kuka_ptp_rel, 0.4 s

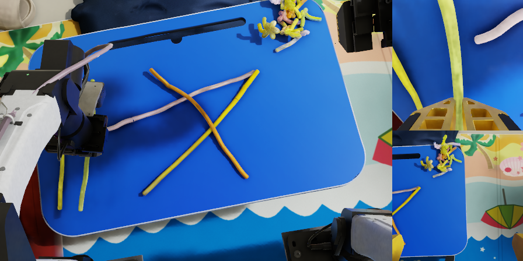R joints -12 76 97 -84 -5 -11, 269 -271 303, 46 -1 -89, 1 -100 1, 94. L joints -10 89 55 -59 0 4, 238 190 50, -5 1 -100, -23 -97 1, 4. Camera 5 2 847, 28 -1 -96, -15 -99 -4

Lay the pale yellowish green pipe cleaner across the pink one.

L: PTP_REL {A1 0.16, A2 -0.22, A3 0.07, A4 0.06, A5 0.38, A6 0.08}
L: GRIP(0.0)
